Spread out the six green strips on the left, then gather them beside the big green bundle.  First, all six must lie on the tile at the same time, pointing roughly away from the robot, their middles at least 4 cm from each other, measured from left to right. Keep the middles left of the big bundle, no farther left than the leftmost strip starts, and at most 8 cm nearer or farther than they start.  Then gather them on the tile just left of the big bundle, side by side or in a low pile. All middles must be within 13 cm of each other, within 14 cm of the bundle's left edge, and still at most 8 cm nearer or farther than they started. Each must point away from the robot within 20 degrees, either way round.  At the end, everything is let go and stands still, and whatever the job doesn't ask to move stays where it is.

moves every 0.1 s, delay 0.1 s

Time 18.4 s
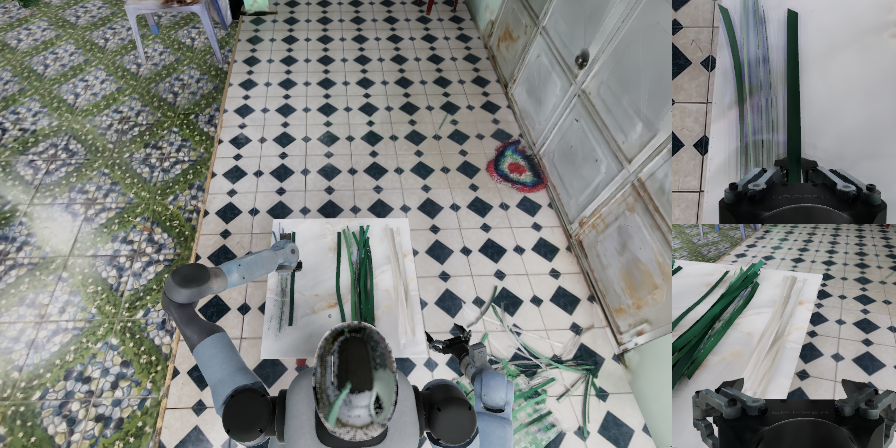C557 R588816356476560576596503528103e584773210 L458845419499597526600500503015e404725345

L501493500
L503490500
L506489500
L505492500
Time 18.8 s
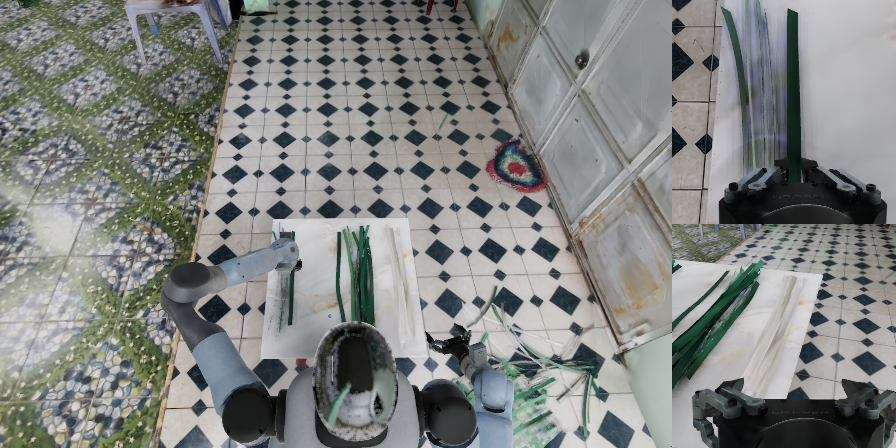C557 R588816356476560576596503528103e584773210 L458843419499597525600500503015e404724345

L504495501
L504497500
L504497500
L504497501
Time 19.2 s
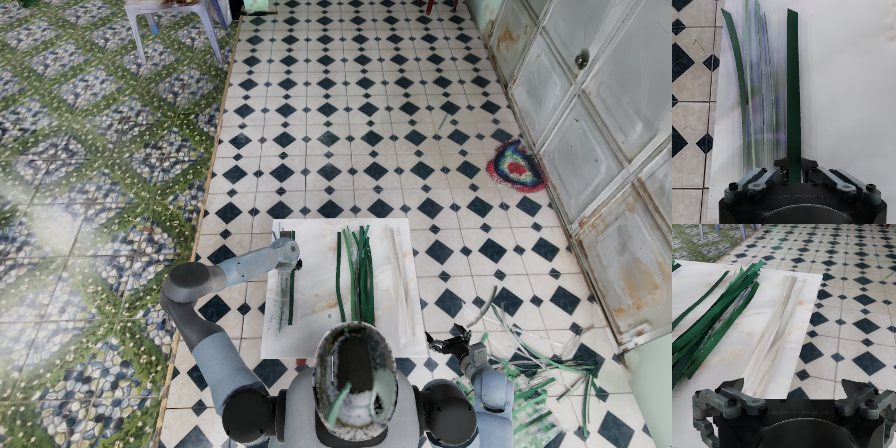C557 R588816356476560576596503528103e584773210 L459842419499597525600500503015e404723345

L503498501501500500504
L502499501501500500490
hold
L501499501500500500504
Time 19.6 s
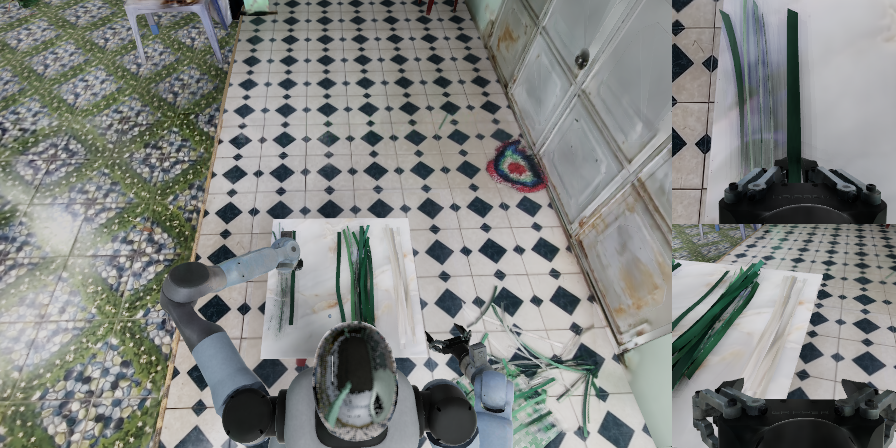C557 R588816356476560576596503528103e584773210 L459842419499597526600500503015e404723345

hold
hold
hold
L514498499
L529496497
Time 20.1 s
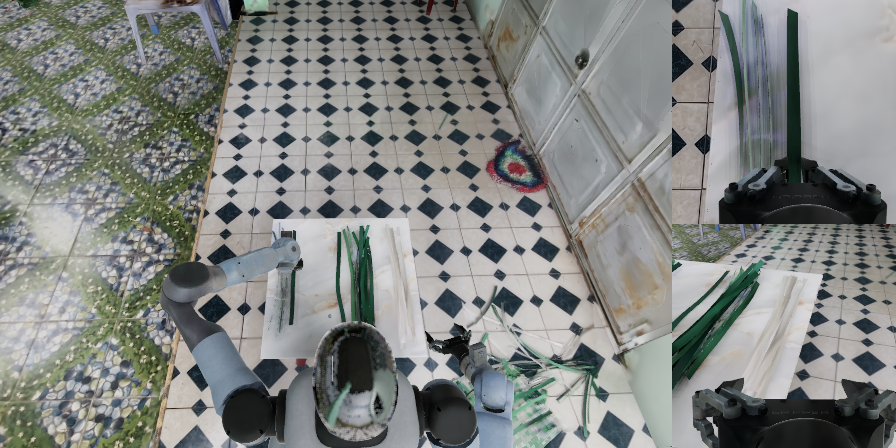C557 R588816356476560576596503528103e584773210 L460841419498597526600501504015e405723346

L525497497
L524500495
L528502495
L539501494e519513510
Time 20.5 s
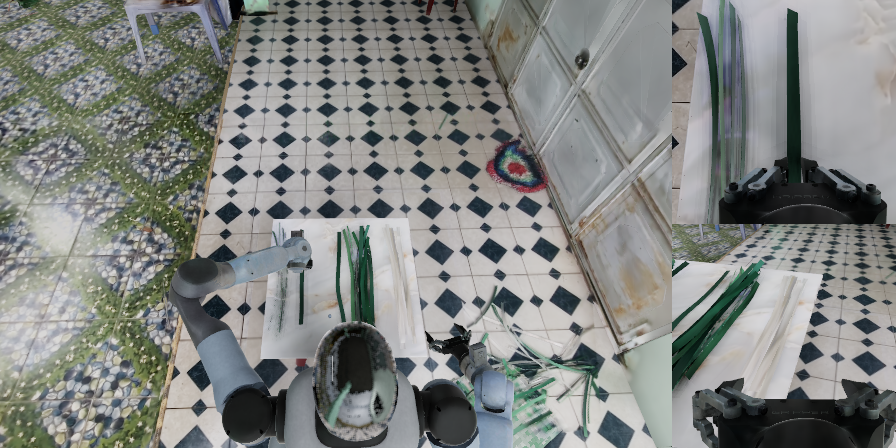C557 R588816356476560576596503528103e584773210 L472840418499596526600500503015e410725349

L523501496e509514504
L523504496
L529506496500499500500
L534506495
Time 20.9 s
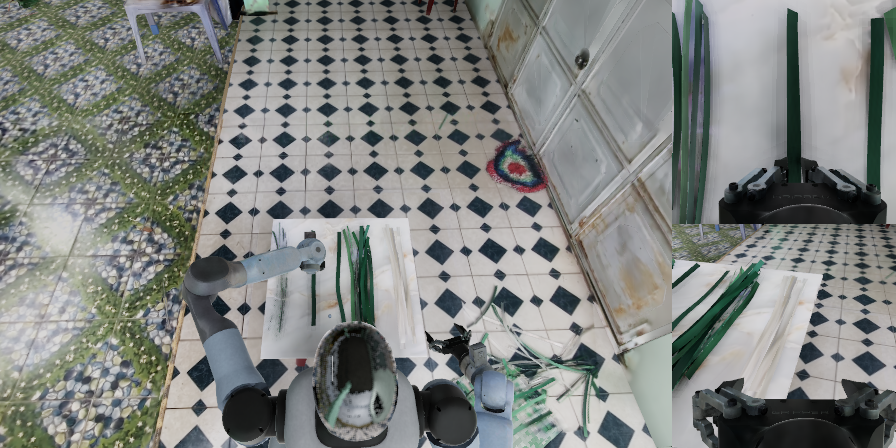C557 R588816356476560576596503528103e584773210 L484841418499596527600500504015e416729353

L525509496
L518512497e513516504
L510511497e506515501
L504508498
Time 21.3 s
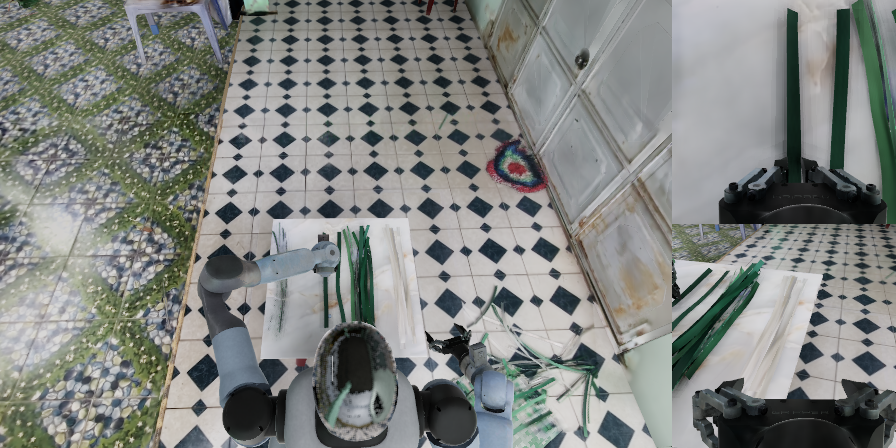C557 R588816356476560576596503528103e584773210 L492844416499596526600500503015e422732355

L499504500500499500514
L500501500500499500510
L499491499500500500507
L498480499
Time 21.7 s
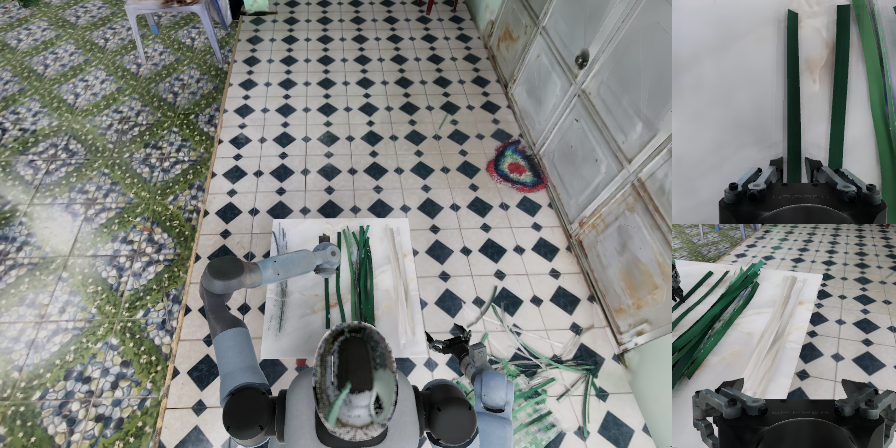C557 R588816356476560576596503528103e584773210 L492844417498596526600500505024e421733355

L486477501
L474480502
L472487501
L472493500499500500487e476500488
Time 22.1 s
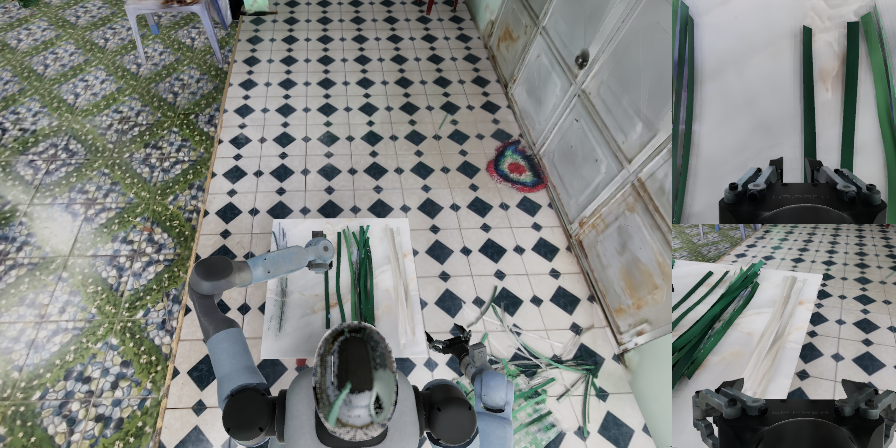C557 R588816356476560576596503528103e584773210 L483836417499596527600500504023e413729351

L467499499499501500487e474502486
L462501500500500500490
L477502499
L476503499
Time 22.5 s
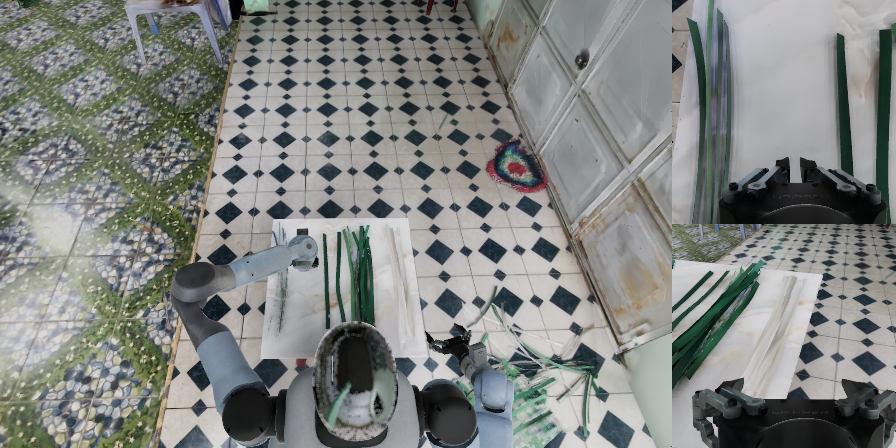C557 R588816356476560576596503528103e584773210 L472835418499596527600500505012e406728347

L472505498
L466505499
L475504498
L485503498
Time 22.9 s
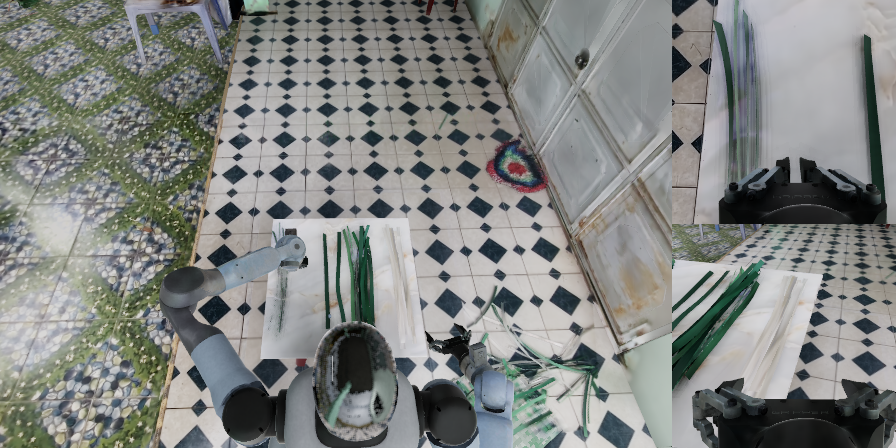C557 R588816356476560576596503528103e584773210 L462835418499596527600499504012e401727343

L487504498e497492498
L487505498e497491498
L484505498
L486505498
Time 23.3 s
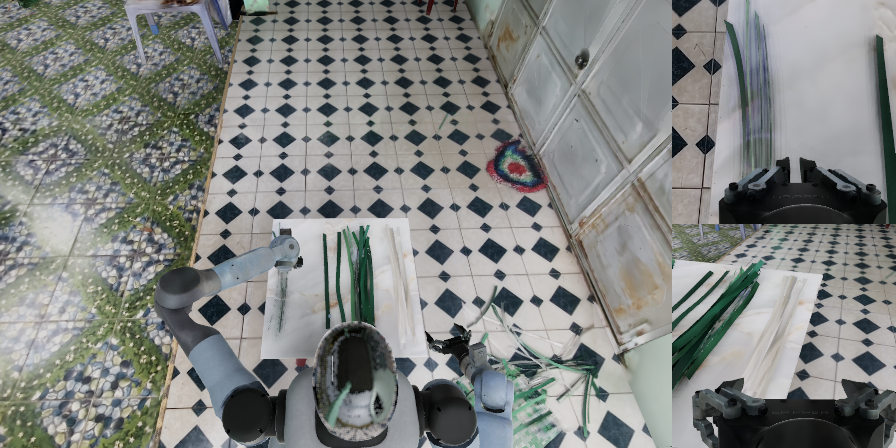C557 R588816356476560576596503528103e584773210 L458836418500596527600499504012e399725342

L488504498
L490504498
L490504498
L490504498
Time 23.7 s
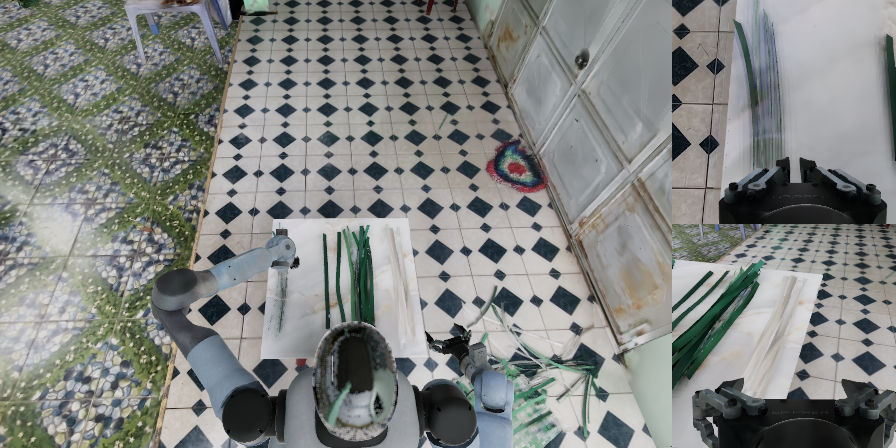C557 R588816356476560576596503528103e584773210 L456836418500596527600499504012e398725341

L490504498e500492500
L492504498e501492501
L494503498
L497503498
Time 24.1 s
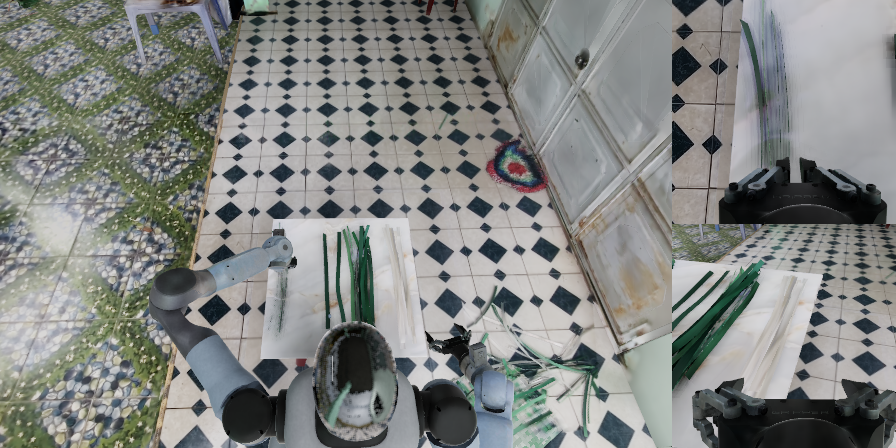C557 R588816356476560576596503528103e584773210 L454836418499596527600500504012e398723340

L498503498
L498503498
L498503497
L498502498
L499502499
hold
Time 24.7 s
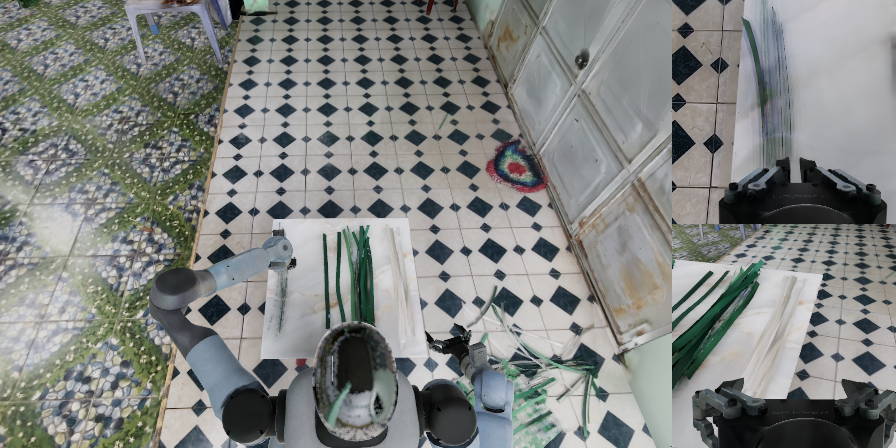C557 R588816356476560576596503528103e584773210 L453837418499596526600500504012e398723341

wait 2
L500504500
L500508500
L500511499
L500512499
L500511499
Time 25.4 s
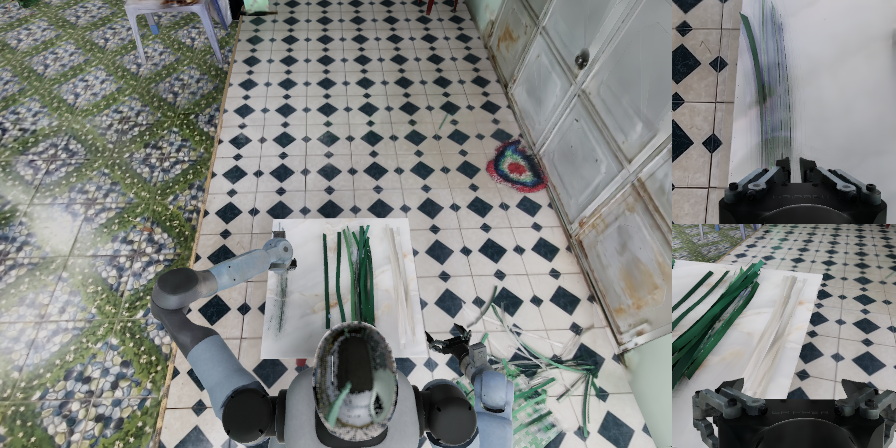C557 R588816356476560576596503528103e584773210 L454840418499596526600500504012e398724341

L499510499
L499507500e504497504
L499506500e505495504
L499502501500500500488
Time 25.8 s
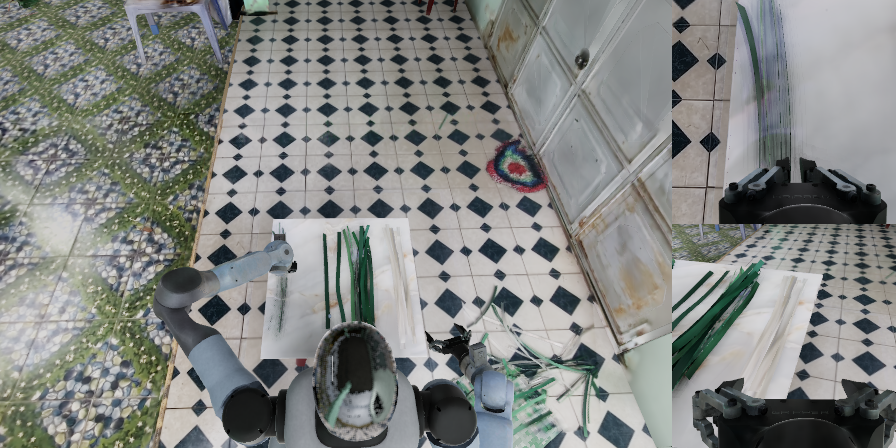C557 R588816356476560576596503528103e584773210 L454844417499596526600500504012e399725342

L499500501500499500488
L500499501500500500494
hold
hold
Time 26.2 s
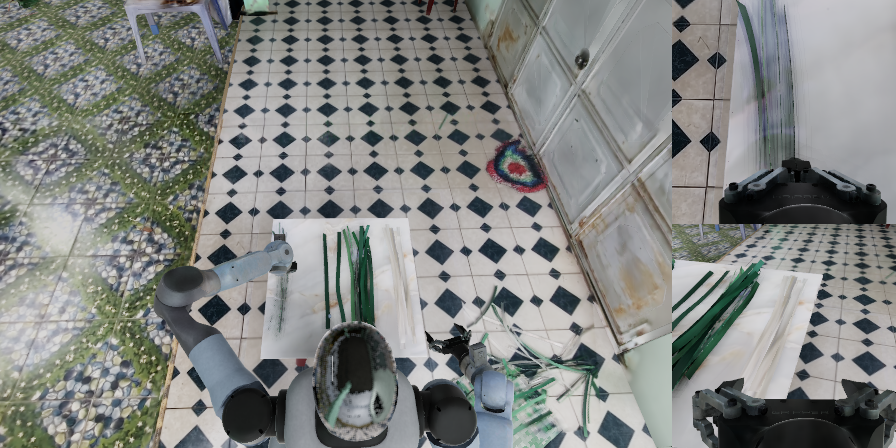C557 R588816356476560576596503528103e584773210 L454844417499597526600500504002e400724342

hold
L500495501
L501492500
L503490500
L505489499
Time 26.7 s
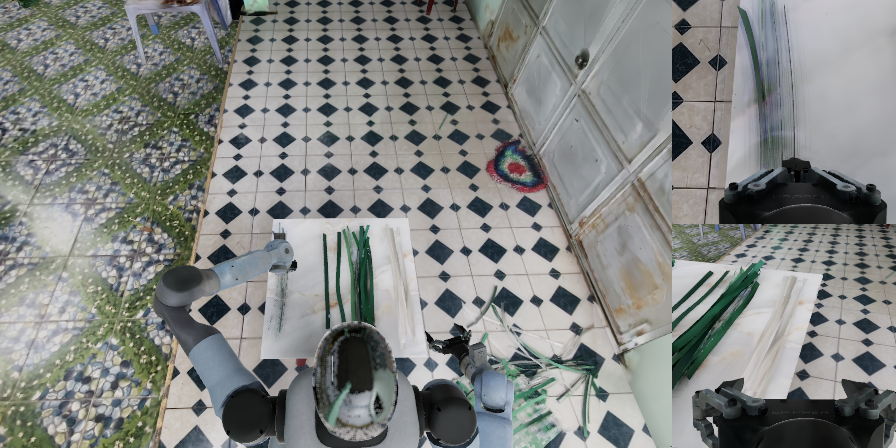C557 R588816356476560576596503528103e584773210 L454842418499597526600500504002e400723342

L504492500
L503496501
L503498500
L503498500
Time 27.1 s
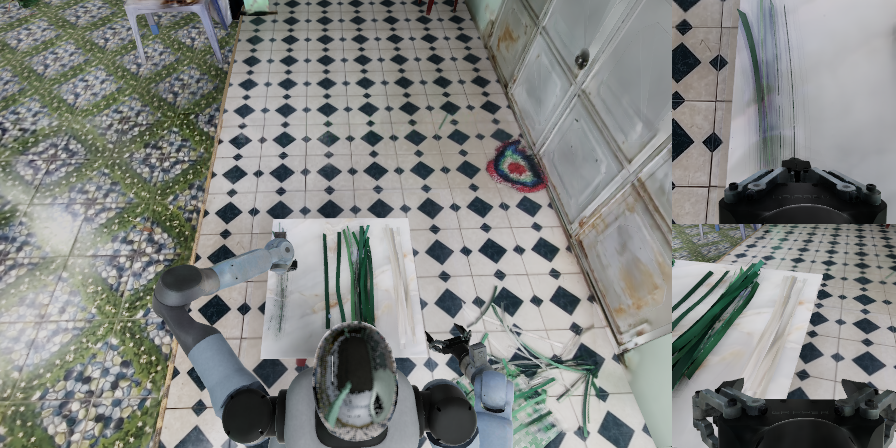C557 R588816356476560576596503528103e584773210 L454840417498597526600501504002e400722342

L503498501
L502498501
L502498500
hold
hold
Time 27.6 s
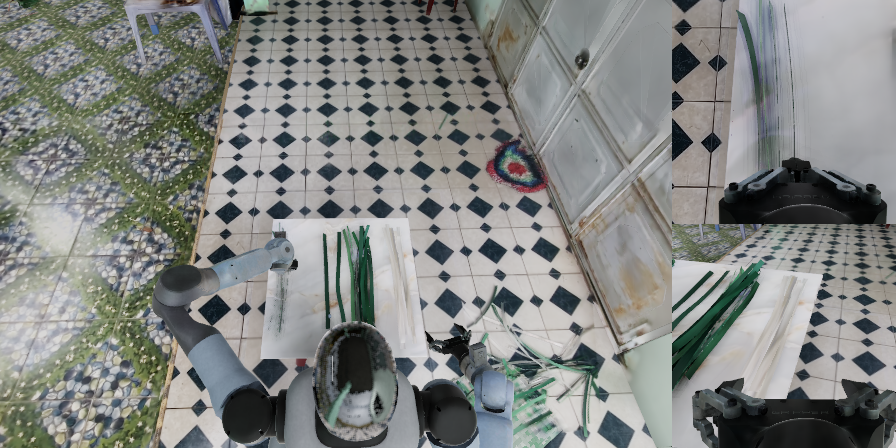C557 R588816356476560576596503528103e584773210 L455840417499597526600500504002e400722342

hold
hold
L512498499
L524496497
L536497496
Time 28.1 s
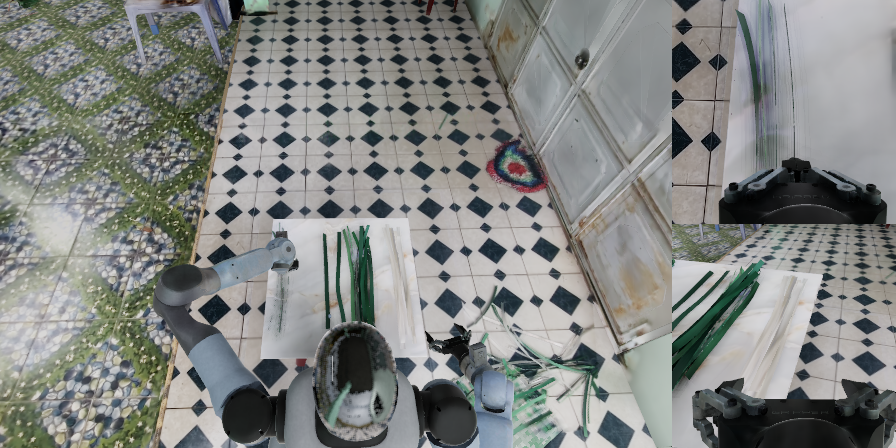C557 R588816356476560576596503528103e584773210 L460839417499597526600500505002e403723344

L538499495
L531501495
L531504495
L533507495e518516510
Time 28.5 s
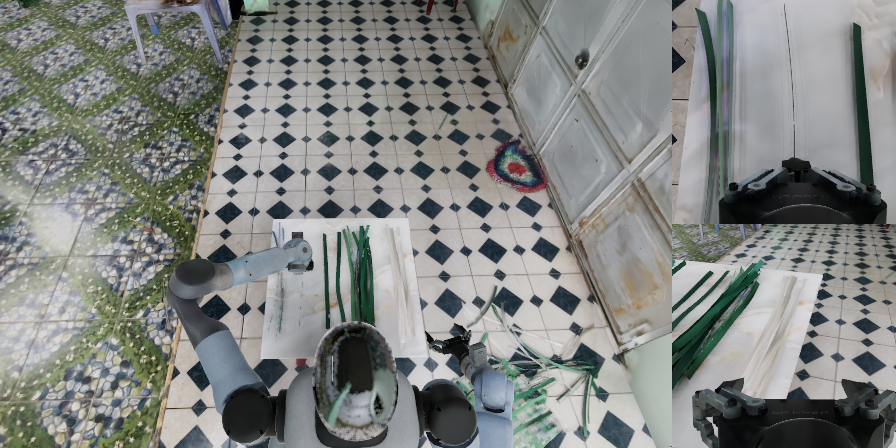C557 R588816356476560576596503528103e584773210 L472839416499596526600500504002e408724348

L524505496e511516506
L515508498
L511510501
L509510499
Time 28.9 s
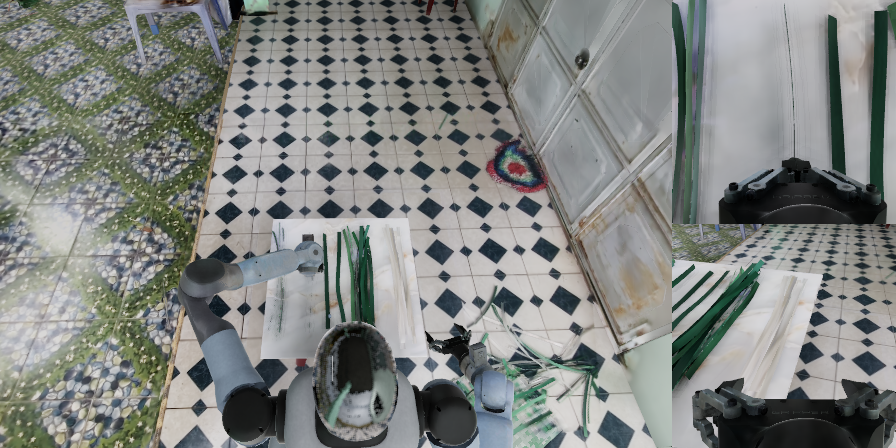C557 R588816356476560576596503528103e584773210 L480842415499597526600500504002e412728351

L503507500
L500503501500500500517
L500501501500500500517
L499493501500500500514
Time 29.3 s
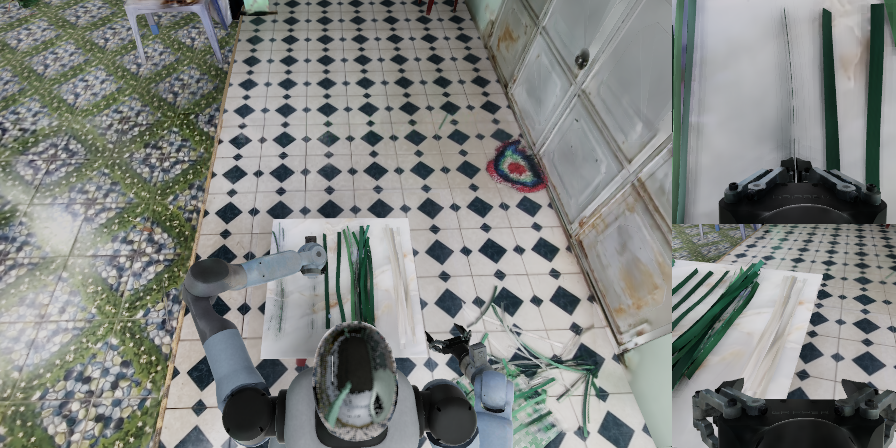C557 R588816356476560576596503528103e584773210 L481843415499597526600500504013e413729351

L499485501500500500505
L488479503e485496492
L477479503e478496488
L468489503501499500494
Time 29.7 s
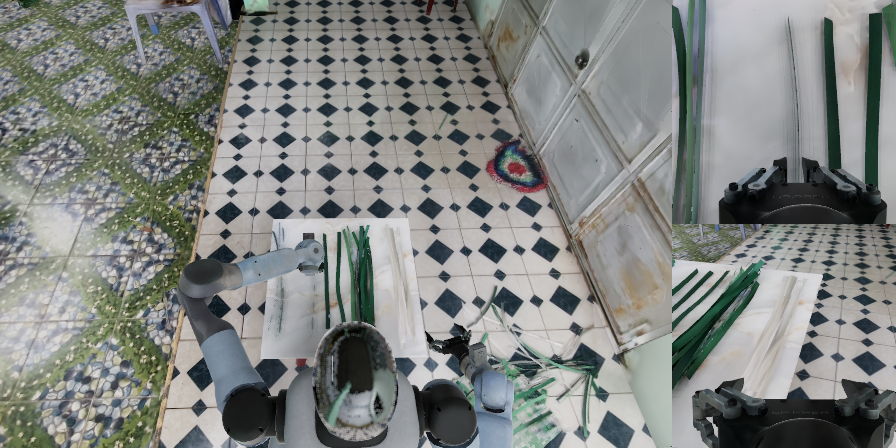C557 R588816356476560576596503528103e584773210 L474836415499597526600500504017e408727348

L466496503501500500494
L471500502500500500495
L471502501
L474504500
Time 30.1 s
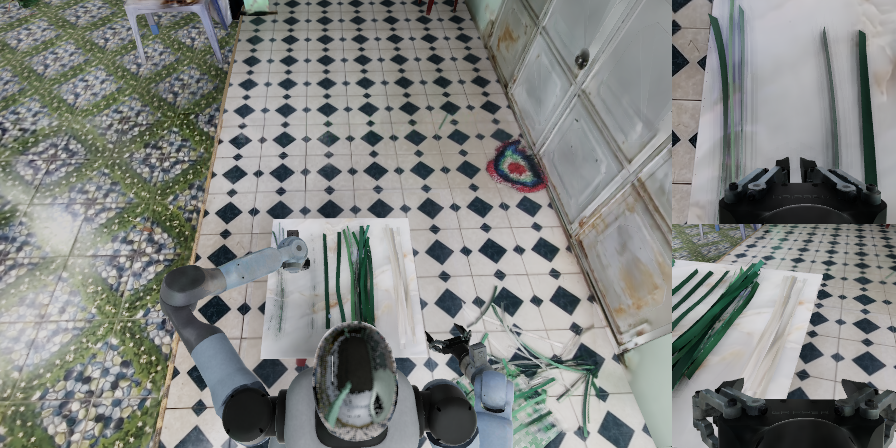C557 R588816356476560576596503528103e584773210 L463835416500596527600499504012e400726343

L474504500
L480504500
L487503500
L489503499
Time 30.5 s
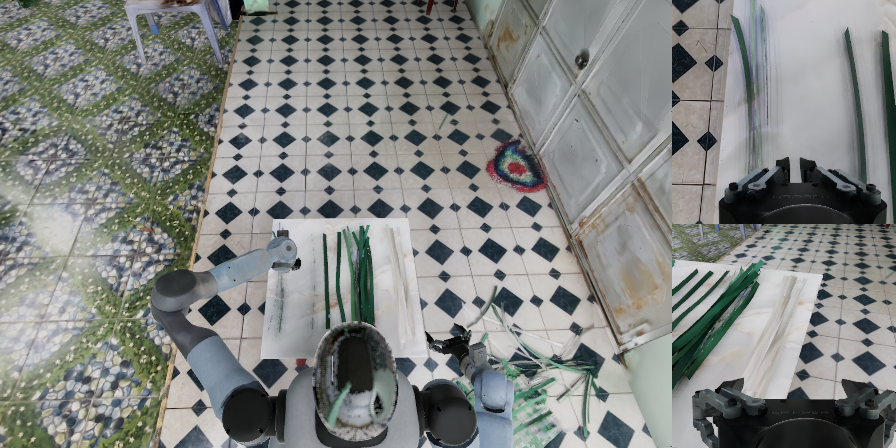C557 R588816356476560576596503528103e584773210 L457836416500596526600499505012e397725340

L488504500
L487504500e499494499
L489504499499499501500e500493501
L490503500
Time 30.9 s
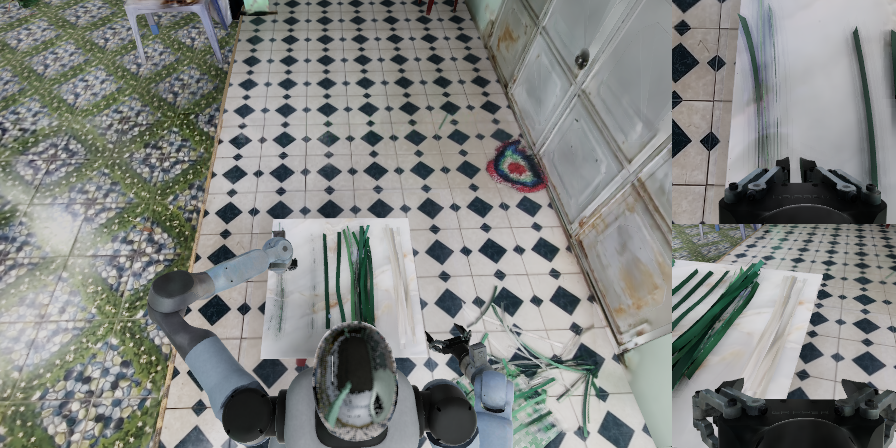C557 R588816356476560576596503528103e584773210 L454836416500597526600499505012e396725339

L491504500
L490504500
L490504500
L493503499
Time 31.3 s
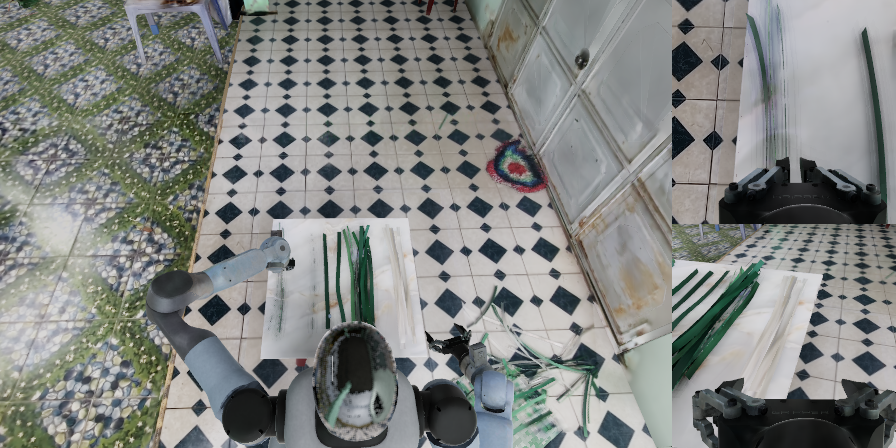C557 R588816356476560576596503528103e584773210 L452837417500597526600499505012e396724339

L495503498
L496503498
L497503499e502496502
L497503499
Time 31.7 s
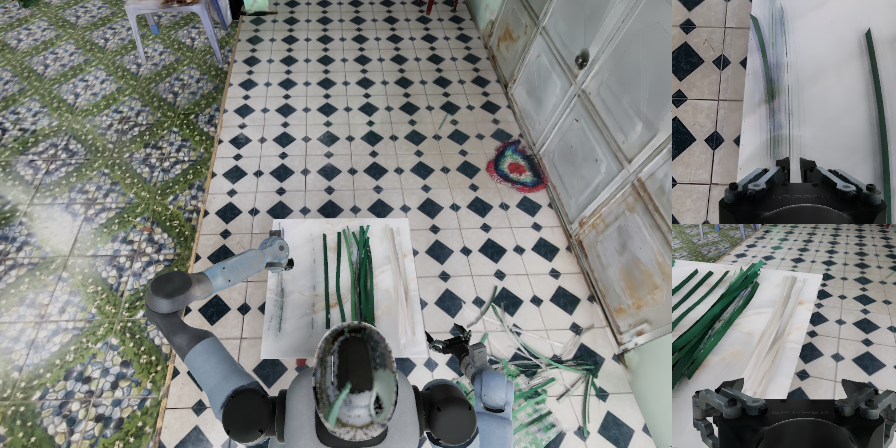C557 R588816356476560576596503528103e584773210 L451837416499597526600499505012e396724338

hold
hold
hold
L500503500
L501505500
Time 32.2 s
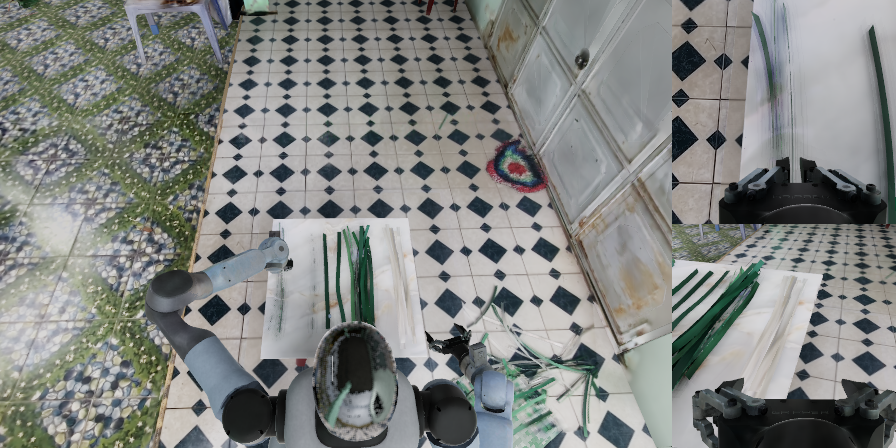C557 R588816356476560576596503528103e584773210 L451838416499597526600500505012e396723339

L501508499
L500511499
L499510499
L499508499
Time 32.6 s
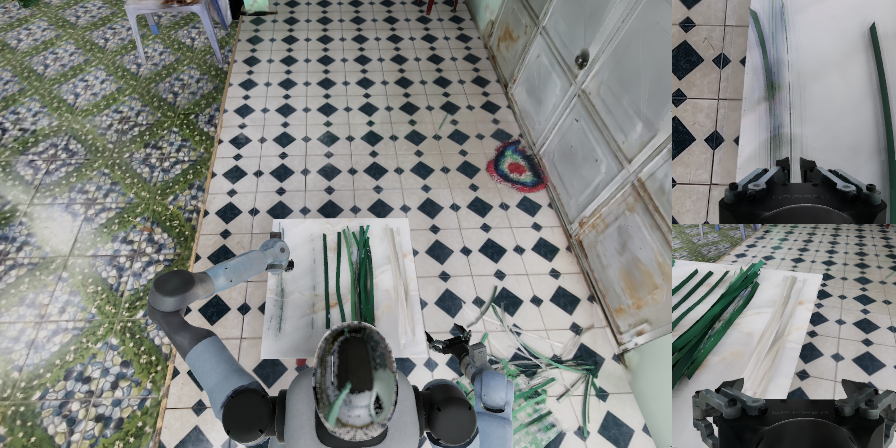C557 R588816356476560576596503528103e584773210 L451840417499597526600499505012e397724340

L500504499500500501488e503496503
L500502499500500501488e503495503
L500500500501500500494
hold
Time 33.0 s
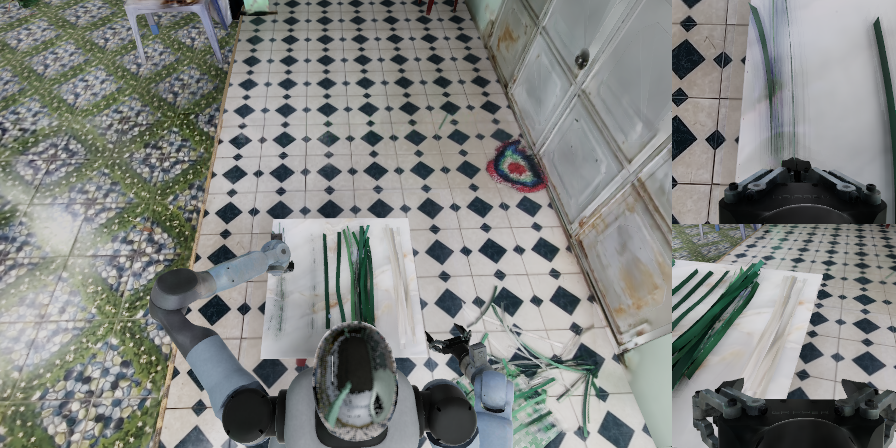C557 R588816356476560576596503528103e584773210 L451842417499596527600500506002e398724340

hold
hold
L500496499
L501492500
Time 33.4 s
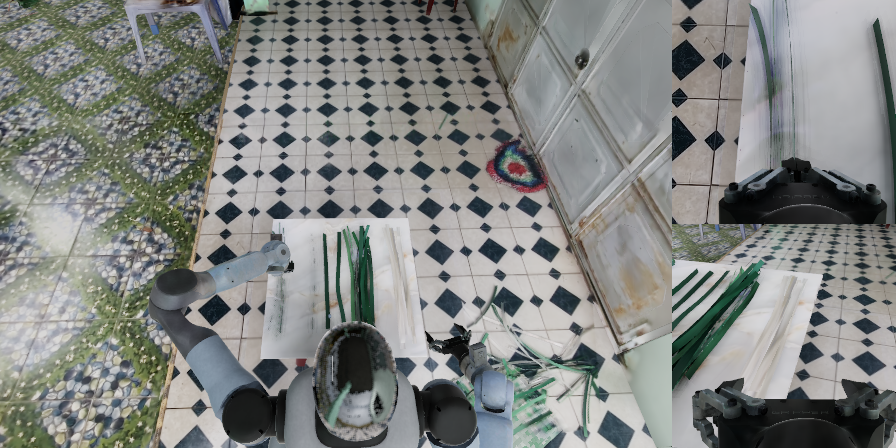C557 R588816356476560576596503528103e584773210 L451841416499596526600500506002e397723340

L503489501
L505489501
L504492501
L504495502
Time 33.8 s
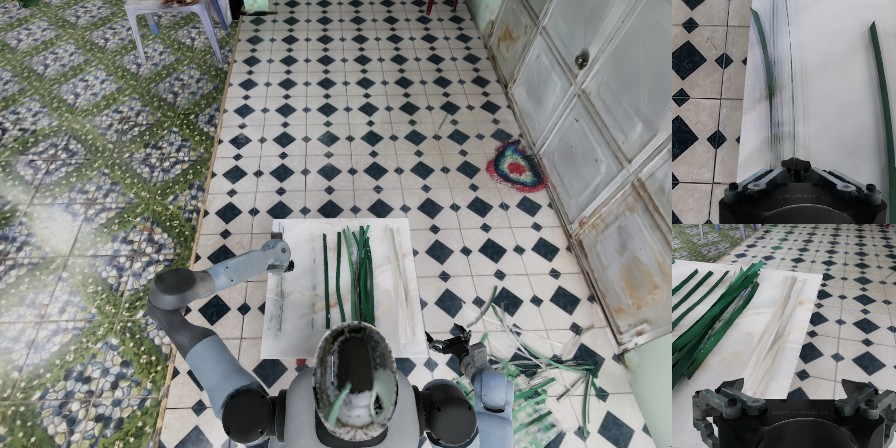C557 R588816356476560576596503528103e584773210 L451839416498597526600501506002e397722340

L503497502
L503497502
L503497502
L503497502
L502498501
hold
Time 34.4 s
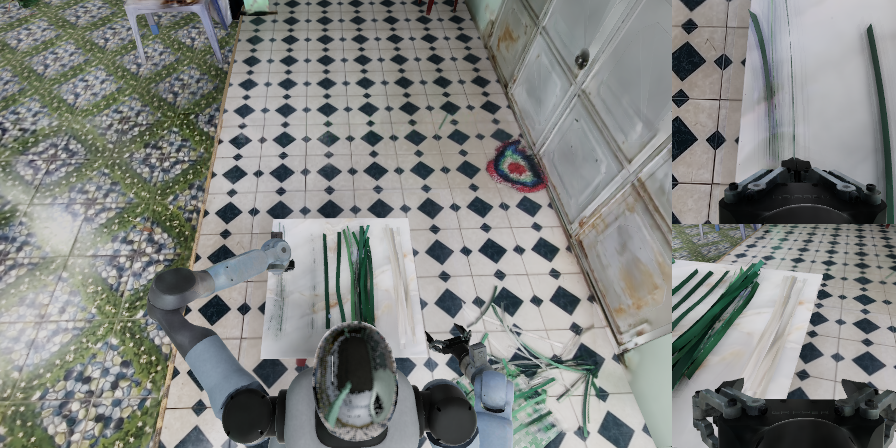C557 R588816356476560576596503528103e584773210 L452838416498596526600500506002e397722340

hold
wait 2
L512498498
L525497495
L537499493
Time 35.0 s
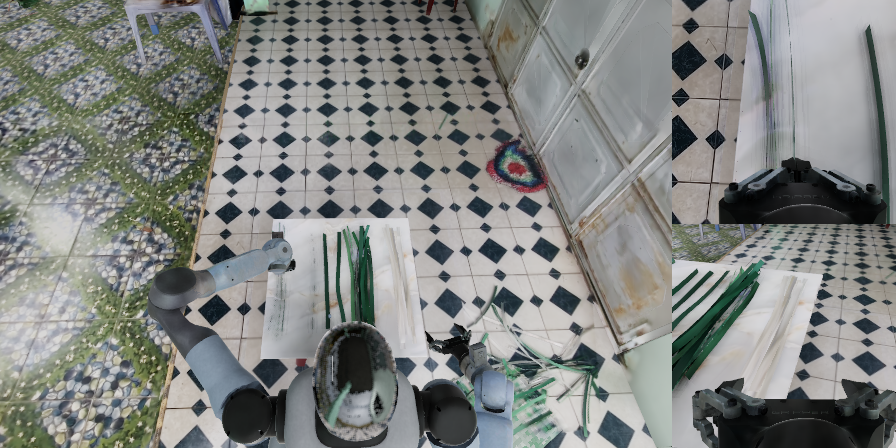C557 R588816356476560576596503528103e584773210 L458837416498596527600500506002e400722342

L538503492499502500499
L524505494
L514508496
L510512498
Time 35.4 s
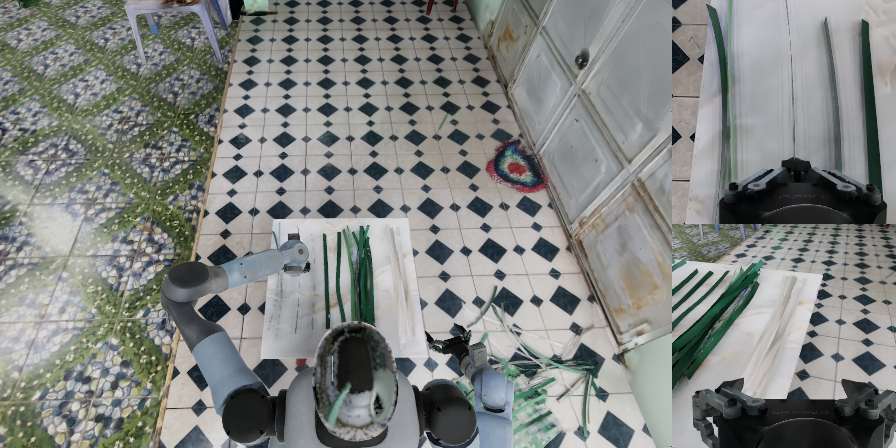C557 R588816356476560576596503528103e584773210 L466838414499597526600500505002e404724346

L509512497e504514502
L502508499e499512499
L499505500500500500517
L499502500500500500517
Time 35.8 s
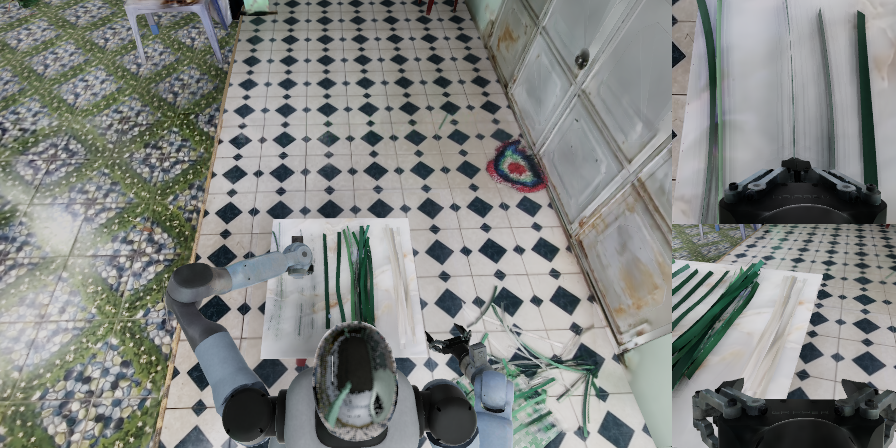C557 R588816356476560576596503528103e584773210 L469841414499597526600500505004e405726346

L499493500500500500514
L498485500
L486485501500499500494
L474489502500498500493
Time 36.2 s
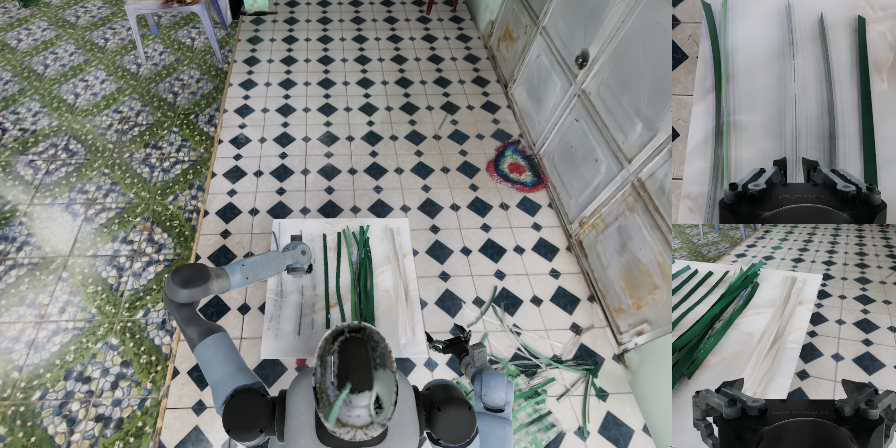C557 R588816356476560576596503528103e584773210 L465836414498597526600500506015e402725344

L468498501500497500495
L473503500e484504487
L477507498500498501500
L483507498
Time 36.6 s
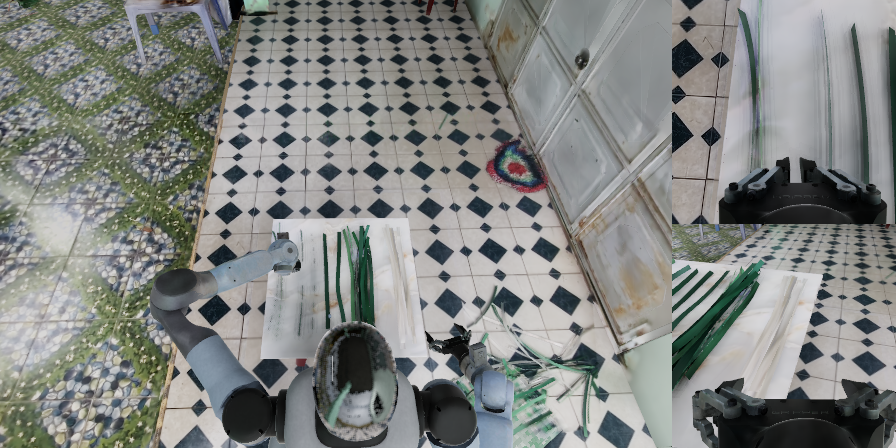C557 R588816356476560576596503528103e584773210 L455837414497596526600500509012e397724340

L492503499
L492504499
L492505499
L490506498499499500500
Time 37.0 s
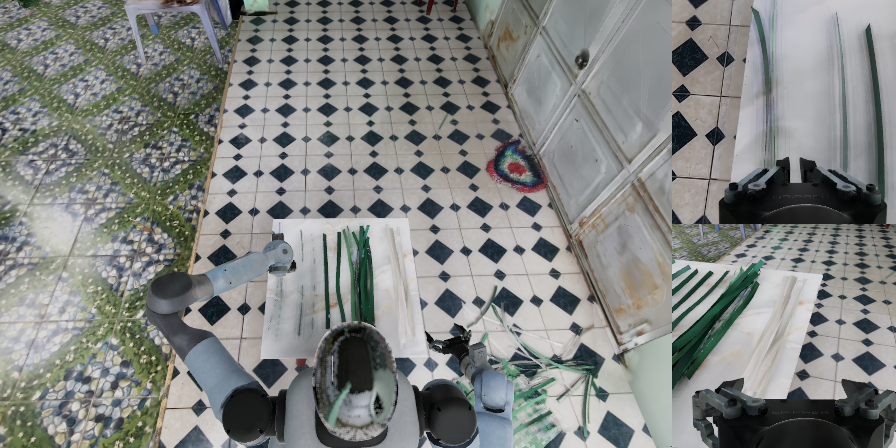C557 R588816356476560576596503528103e584773210 L452837414498596527600500509012e395725338

L490506498
L491506498
L491506498
L491507498
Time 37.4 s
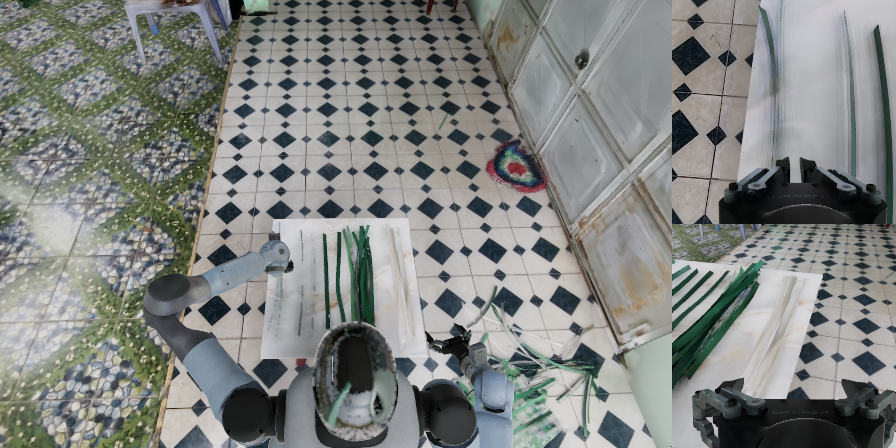C557 R588816356476560576596503528103e584773210 L450838414498596527599499510012e394725337

L491507498
L493506497
L495505497
L496505497
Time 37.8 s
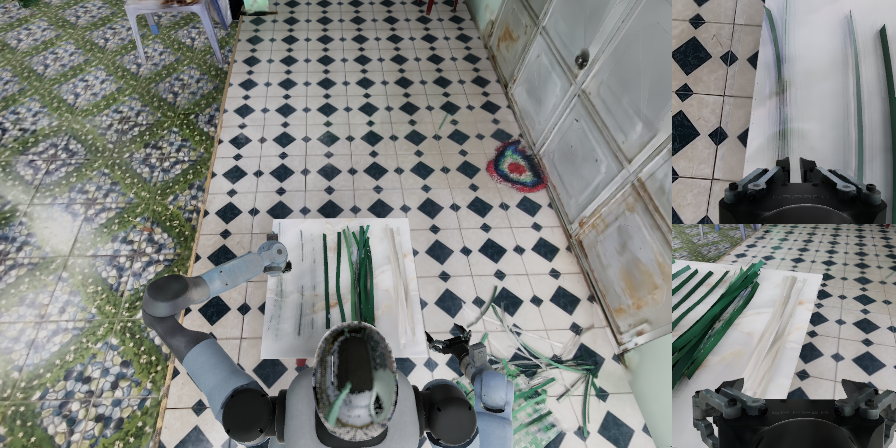C557 R588816356476560576596503528103e584773210 L449838414498596527599499510012e394725336

L497505497
L497504497
L497503499
L498502500
